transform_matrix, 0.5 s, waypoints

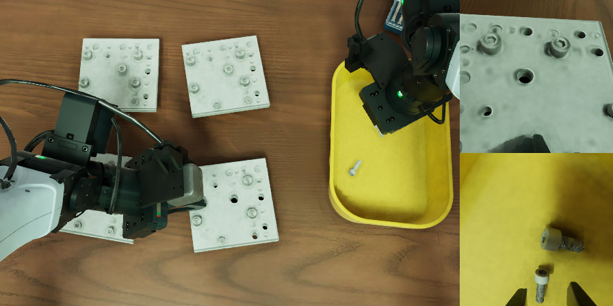R 416 -229 47, 6 3 -100, 48 -88 0, 20. L 280 39 48, -1 -80 -60, -99 -6 11, 0. Camera 142 4 712, 30 -2 -95, 0 -100 2
right matrix: 0.877 0.476 0.062 0.416 0.475 -0.879 0.029 -0.229 0.068 0.004 -0.998 0.047; gripper: 0.020
left matrix: 0.123 -0.992 -0.015 0.280 -0.597 -0.063 -0.800 0.039 0.792 0.107 -0.600 0.048; gripper: 0.000

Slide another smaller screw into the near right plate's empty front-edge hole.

right matrix: 0.899 0.438 0.013 0.413 0.437 -0.899 0.024 -0.230 0.023 -0.016 -1.000 0.020
left matrix: 0.148 -0.989 -0.010 0.279 -0.635 -0.087 -0.768 0.045 0.758 0.120 -0.641 0.036
